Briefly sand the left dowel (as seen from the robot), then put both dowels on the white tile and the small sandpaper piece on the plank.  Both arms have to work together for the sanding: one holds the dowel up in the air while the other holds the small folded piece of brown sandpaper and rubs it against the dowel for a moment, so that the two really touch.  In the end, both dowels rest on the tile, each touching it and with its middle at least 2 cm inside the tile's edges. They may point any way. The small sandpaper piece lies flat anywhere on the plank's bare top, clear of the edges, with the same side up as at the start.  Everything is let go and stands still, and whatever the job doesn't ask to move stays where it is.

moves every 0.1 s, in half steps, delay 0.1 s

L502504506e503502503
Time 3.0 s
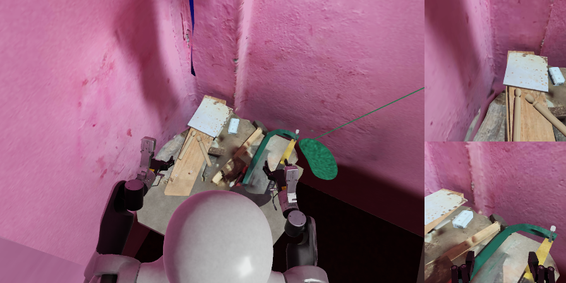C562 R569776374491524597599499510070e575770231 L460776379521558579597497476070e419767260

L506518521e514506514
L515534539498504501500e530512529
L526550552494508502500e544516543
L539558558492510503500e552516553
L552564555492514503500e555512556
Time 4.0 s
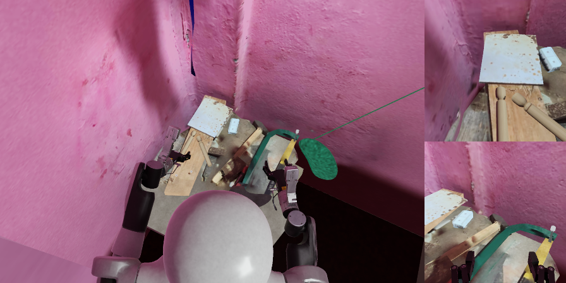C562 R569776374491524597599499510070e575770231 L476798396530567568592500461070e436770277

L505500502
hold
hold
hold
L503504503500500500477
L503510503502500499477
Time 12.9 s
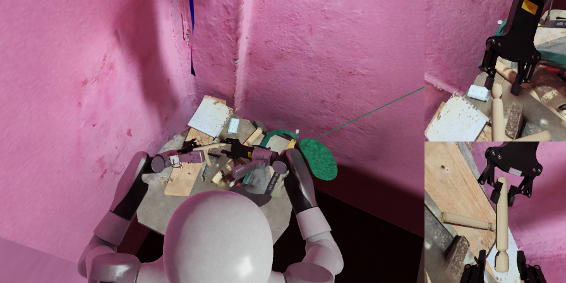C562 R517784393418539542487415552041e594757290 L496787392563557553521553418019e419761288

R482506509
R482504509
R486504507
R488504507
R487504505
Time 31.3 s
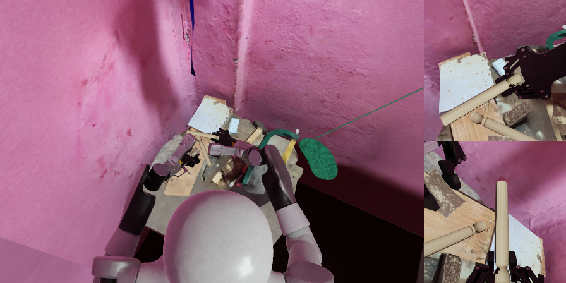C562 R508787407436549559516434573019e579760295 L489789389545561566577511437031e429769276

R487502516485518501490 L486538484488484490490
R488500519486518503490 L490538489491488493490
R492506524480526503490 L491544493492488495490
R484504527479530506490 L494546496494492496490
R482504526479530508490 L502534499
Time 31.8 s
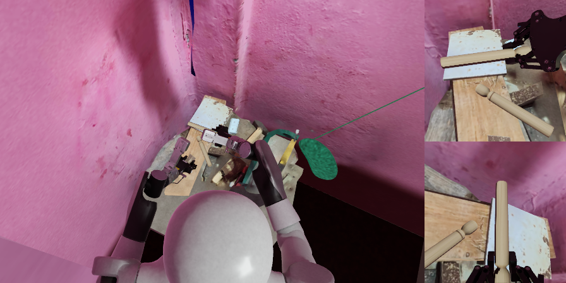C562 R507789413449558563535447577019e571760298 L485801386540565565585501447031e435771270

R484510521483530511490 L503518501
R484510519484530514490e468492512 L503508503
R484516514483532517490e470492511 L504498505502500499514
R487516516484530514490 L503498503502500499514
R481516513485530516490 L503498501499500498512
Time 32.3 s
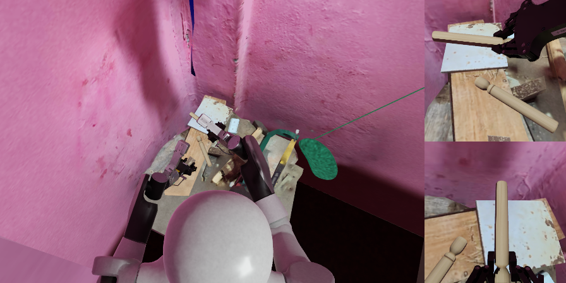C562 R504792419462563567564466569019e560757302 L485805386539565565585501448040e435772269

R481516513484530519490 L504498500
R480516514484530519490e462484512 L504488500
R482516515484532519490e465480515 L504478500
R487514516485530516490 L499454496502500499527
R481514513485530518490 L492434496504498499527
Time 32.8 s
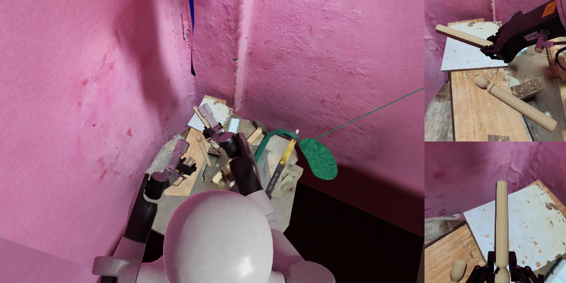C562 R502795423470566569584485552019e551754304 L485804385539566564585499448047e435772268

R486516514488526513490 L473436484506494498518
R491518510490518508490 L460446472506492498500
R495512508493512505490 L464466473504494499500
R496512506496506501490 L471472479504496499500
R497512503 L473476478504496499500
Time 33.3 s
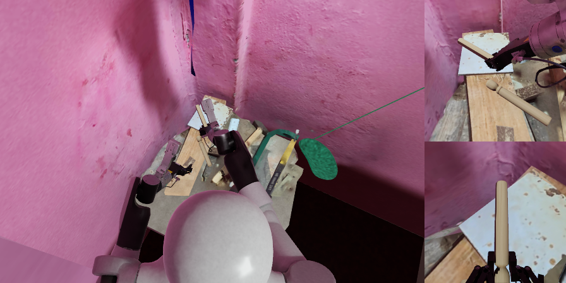C562 R500799426475570567594499535019e549749309 L478793380537564567588500452069e432771263

R497514499498500501490 L473476480504494499500
R497514499 L479480482
R497512499 L482482487501496497500
R497508499500500500490 L488486492
R496506500e512492508 L492488495
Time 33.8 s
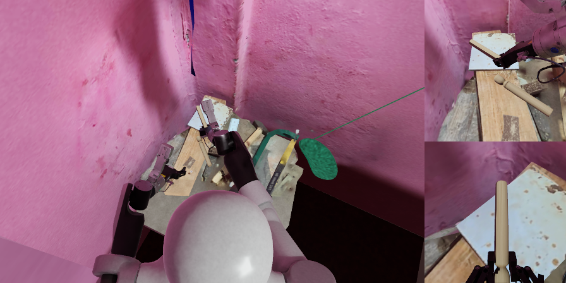C562 R500802426476570567594500534019e549747310 L472789375535563569589500455069e431771258

R497508497e512492510 L492486495
R507508502 L489486493502498499500
R503508501 L489486493
R500508500 L492488495504498499500
R497504499 L497490497
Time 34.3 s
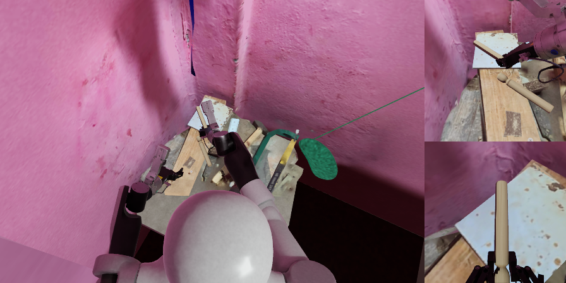C562 R500803426476570567594500534019e551746311 L469788373534563570590500456069e430770255

R497502499 L500492500
R497502499 L501490502
R497502497 L501490504
R497502497 L501490504
L501494502
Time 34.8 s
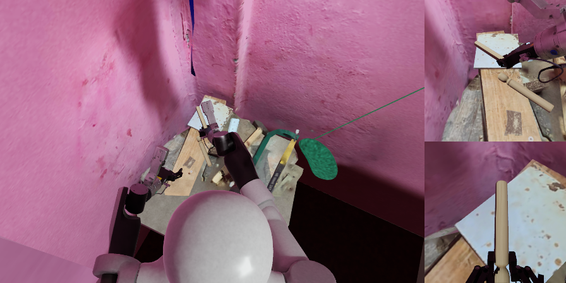C562 R500803426476570567594500534019e551746311 L469787373534562570590500457069e430770254

L501494502
hold
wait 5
R500502500
R500506500
R501506502500502500518
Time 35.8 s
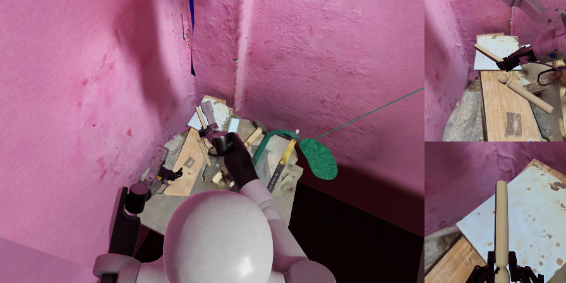C562 R499804426475570567594500534019e551746311 L469787373534562571590500457069e430770254

R500502500499502498518
R502502499499500498516
R505502502500500500505
R507502502
R506502500
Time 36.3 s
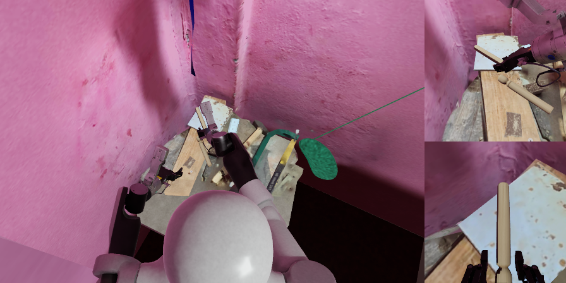C562 R499804426475570567594500534036e550746311 L469787373534562571590500457069e430770254

R504502500
hold
hold
R502490493
R503478490
R504462475503500501510
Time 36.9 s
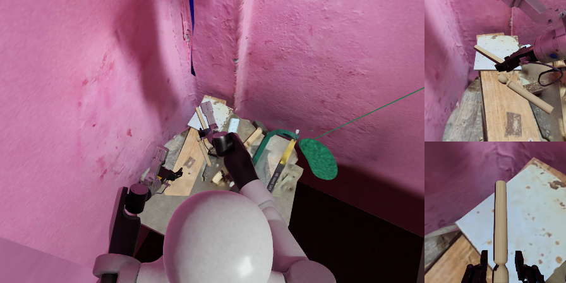C562 R500803425476570567594499534036e552748310 L469787373534562571590500457069e430770254

R504452460503500503510e549536476
R504472441506498504507e556548460
R507490431508496499500
R500504425505498502500
R497504429506498504500
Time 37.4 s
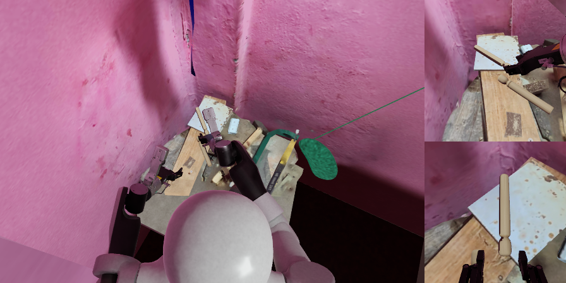C562 R501796413475567570594499534045e561757302 L469787373534562571590500457069e430770254

R499504439506498504500e538532454
R499504447e538522465
R500502460504498500500
R496500467
R498500477503498501500
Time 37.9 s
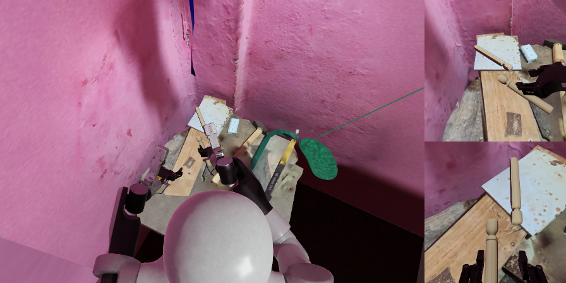C562 R501797400473564572594500535045e568764292 L469787373534562571590500457069e430770254

R497498482
R498498484503498501500
R498498484e518502491
R499498485504500500500e519500493
R499496485
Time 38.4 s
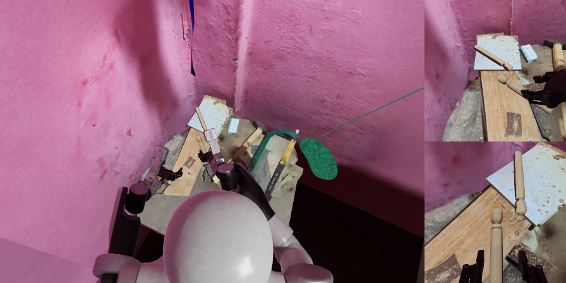C562 R501797396472563572593500536045e571766288 L469787373534562571590500457069e430770254

R496496484
R498498488
R497498492
R497498497
R496496500
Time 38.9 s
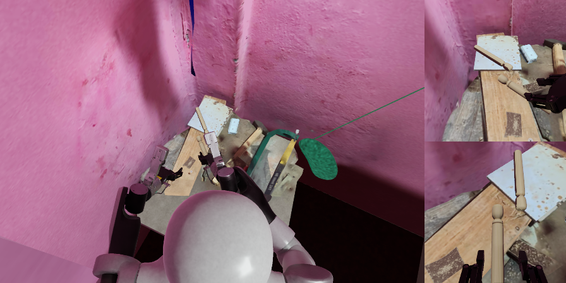C562 R502797393473562573593499536045e573767287 L469787373534562571590500457069e430770254

R496496500
R496496500
R497496499
R498496501
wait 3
R497504503501500502500
R494508507
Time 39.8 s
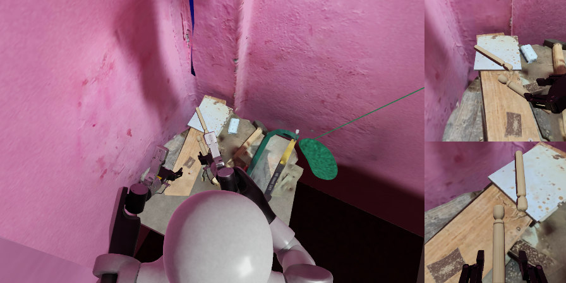C562 R501797393472562573593500536045e573767287 L469787373534562571590500457069e430770254

R493510509
R495504508
R495504508503498501500
R495506508
R497510510
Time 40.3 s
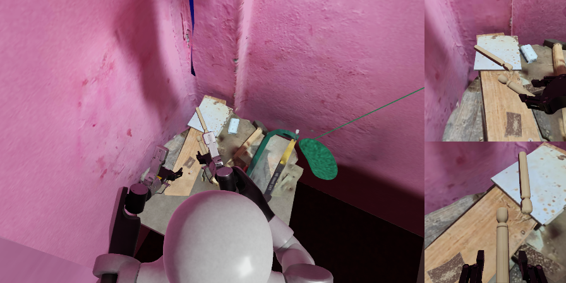C562 R499799395470561573593501537045e572766288 L469787373534562571590500457069e430770254

R499506509
R496506506
R498510505e506494511
R497514503e508494510
R504510505
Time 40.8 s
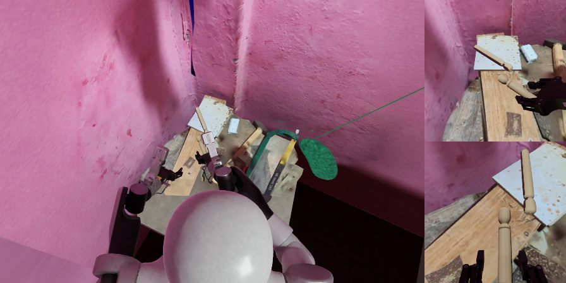C562 R498802396470561573593501537045e572766289 L469787373534562571590500457069e430770254

R503510501
R503512501
R503512501
R503514501
R502516499
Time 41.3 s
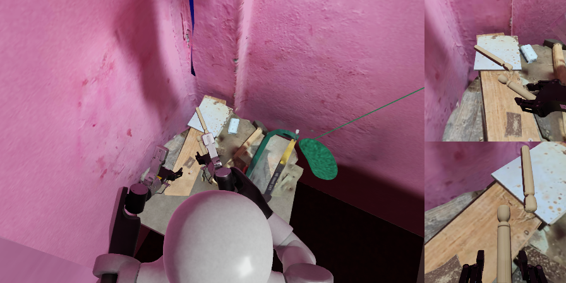C562 R498804397470561574593501537045e572765290 L469787373534562571590500457069e430770254

R502512499
R501514497
R501518497
R501518497
R502516495
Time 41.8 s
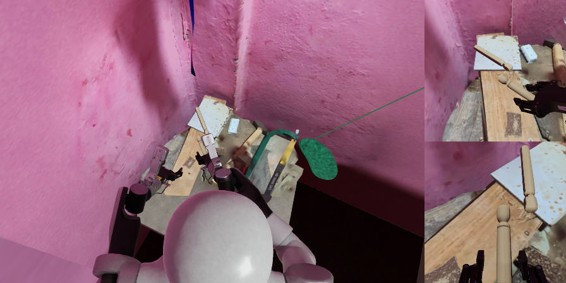C562 R498805397470560575593501537045e572765290 L469787373534562571590500457069e430770254

R500500500500500500500
hold
R502500499
hold
R502500499500500500460
R502500499500500500460
R502500499500500500466
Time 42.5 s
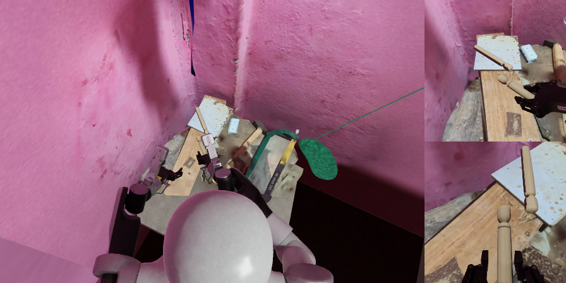C562 R498805397470559575593501537027e572765290 L469787373534562571590500457069e430770254

R500500500500500500482
R500502500500500500482
R500502500500500500482
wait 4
R500490500
R500478500
R501456508
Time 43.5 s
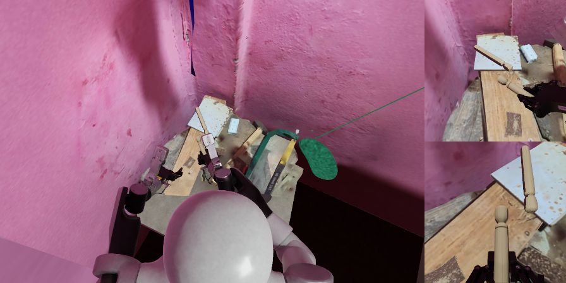C562 R498805397470560574593501537019e572765290 L469787373534562571590500457069e430770254

R504442516
R513444540
R522458558502502499490
R528476571500504500490
R525486574500504500490
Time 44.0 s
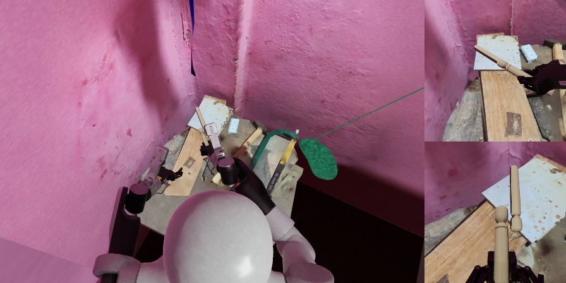C562 R501796405471560574593501536019e572762295 L469787373534562571590500457069e430770254

R526492569
R525490568502504499490
R528492571
R525492568
R524496564501502497490
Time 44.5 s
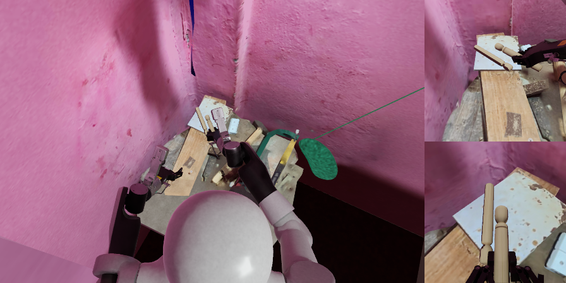C562 R508796421473561574594501534019e569754305 L469787373534562571590500457069e430770254

R521500556
R516498548500502500490
R511506534
R503510525
R501512515
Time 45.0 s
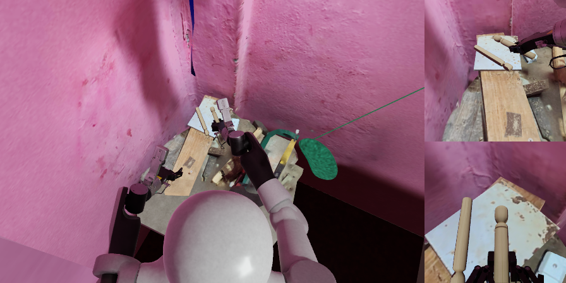C562 R513798432474561575595501532019e565747312 L469787373534562571590500457069e430770254

R500508511
R498508507
R496510506
R498510505e495486510
R498502505e501486508
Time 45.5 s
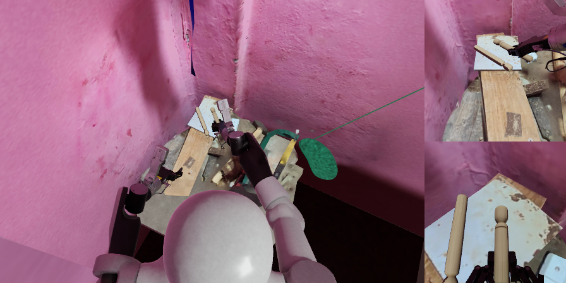C562 R513803434474561574595501532019e562745313 L469787373534562571590500457069e430770254

R503500508
R503504508
R497502503
hold
hold
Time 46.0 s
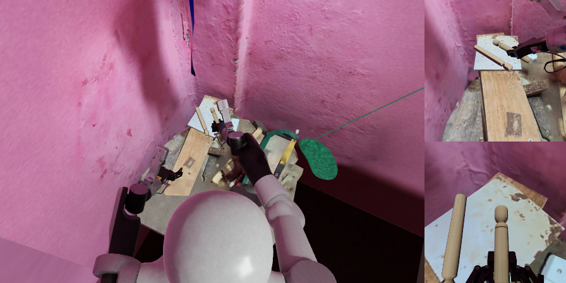C562 R513804435474561575595501532019e561743315 L469787373534562571590500457069e430770254

hold
R498498501501500497518
R498500501501500497518
R498498501500500500516
hold
hold
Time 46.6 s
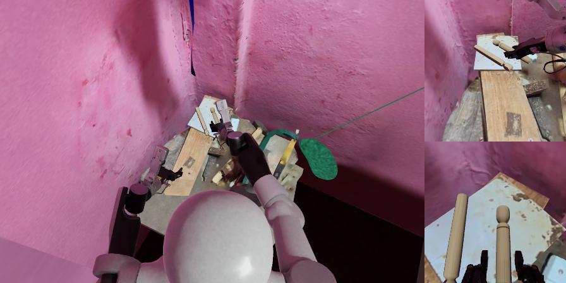C562 R512804435474561575595500532035e561743315 L469787373534562571590500457069e430770254

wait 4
R503492497
R504484492
R506470481
R509458471
R521454454503498501534
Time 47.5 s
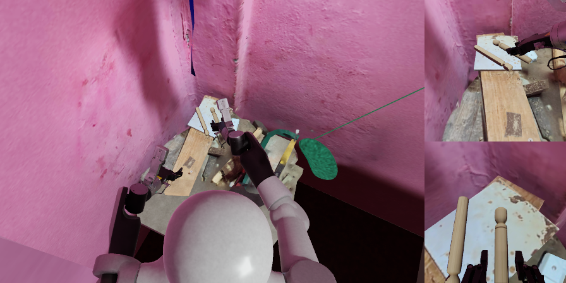C562 R513798433475561575595500532036e566745313 L469787373534562571590500457069e430770254

R531456439503496501534
R538470435503496501524
R537474437503496501506
R532482443502496499500
R528484454502496499500
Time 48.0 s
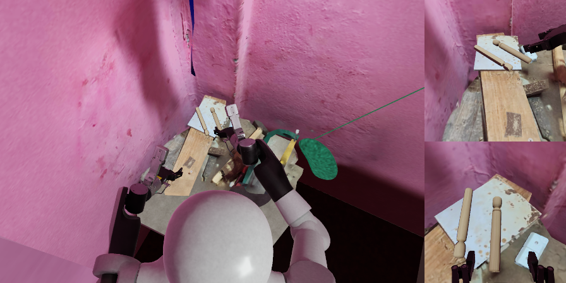C562 R521788419472559576594500535069e583752303 L469787373534562571590500457069e430770254

R521486460
R519488465501498502500
R513492472
R511496477500498500500
R506498483
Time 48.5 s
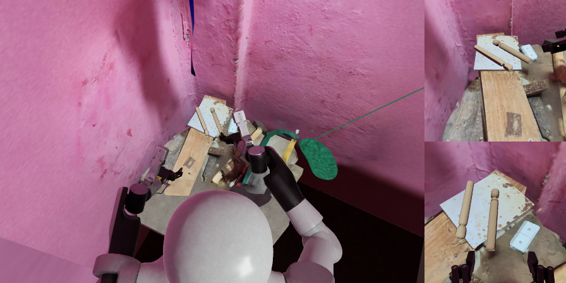C562 R526784411470558576593500537069e591754296 L469787373534562571590500457069e430770254

R508498486
R506498487
R505496485502498499500
R505496485
R506498487
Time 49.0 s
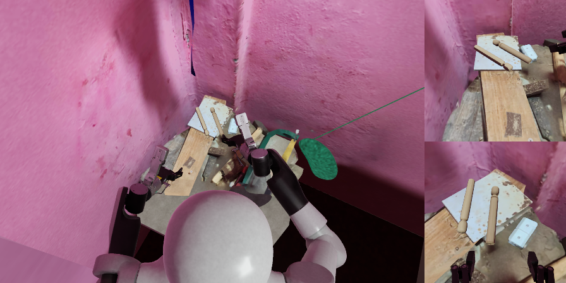C562 R528782408470557576593499537069e594754294 L469787373534562571590500457069e430770254

R504500492
R500502496
R499504496
R499504496
R499502498
